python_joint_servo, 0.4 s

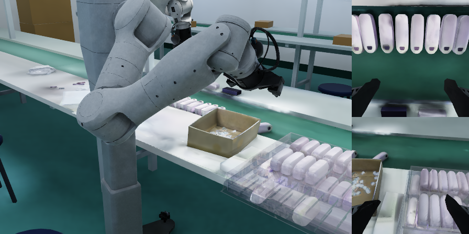R joints -132 -63 168 -130 15 48 83, 252 -403 287, 74 30 -60, 38 -92 1, 82. L joints -45 -37 60 -97 10 -37 -50, 460 320 217, 19 5 -98, -28 96 -1, 82. Camera -390 -1051 557, 46 81 -36, 87 -50 0
right.servo_j([-2.300, -1.102, 2.928, -2.262, 0.264, 0.843, 1.442])
right.gripper.move(0.082)
left.servo_j([-0.785, -0.648, 1.039, -1.688, 0.177, -0.646, -0.879])
left.gripper.move(0.082)

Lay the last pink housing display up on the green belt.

left.servo_j([-0.785, -0.657, 1.034, -1.687, 0.172, -0.644, -0.882])
